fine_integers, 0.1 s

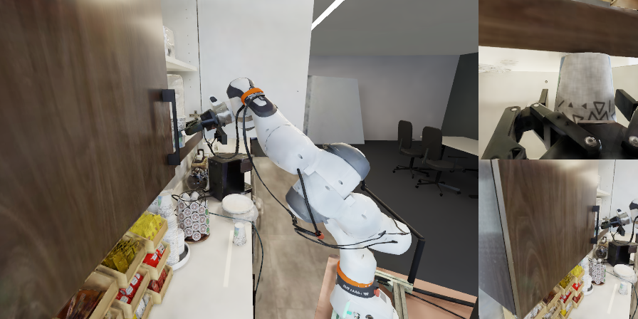R 671 143 713, 68 64 -34, -69 73 0, 88. Camera 38 789 879, 46 -84 -29, -88 -48 0
67060,14334,71287,-7175,18148,5066,8760

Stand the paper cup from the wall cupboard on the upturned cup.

66820,14418,71442,-7215,18096,5098,8760
